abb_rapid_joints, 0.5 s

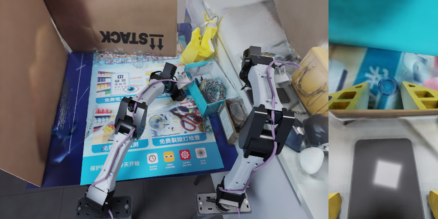R joints -14 107 102 -69 45 68, 360 -437 216, 1 -73 -68, -100 -3 2, 94. L joints -27 155 135 -36 24 31, 536 -118 13, 27 -60 -75, -91 -42 1, 33. Camera -114 12 837, 56 -3 -83, -4 -100 1
T_ROB_R: MoveAbsJ [-13.6,107.3,101.6,-69.0,45.1,67.8], vmax, fine, tool0;
T_ROB_R: g_MoveTo 94.0;
T_ROB_L: MoveAbsJ [-26.8,155.0,135.4,-36.1,24.2,30.8], vmax, fine, tool0;
T_ROB_L: g_MoveTo 32.8;

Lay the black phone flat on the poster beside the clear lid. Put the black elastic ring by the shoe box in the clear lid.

T_ROB_R: MoveAbsJ [-13.7,107.3,101.6,-69.0,44.9,67.7], vmax, fine, tool0;
T_ROB_R: g_MoveTo 53.6;
T_ROB_L: MoveAbsJ [-26.9,154.9,134.5,-36.1,24.0,30.5], vmax, fine, tool0;
T_ROB_L: g_MoveTo 0.0;
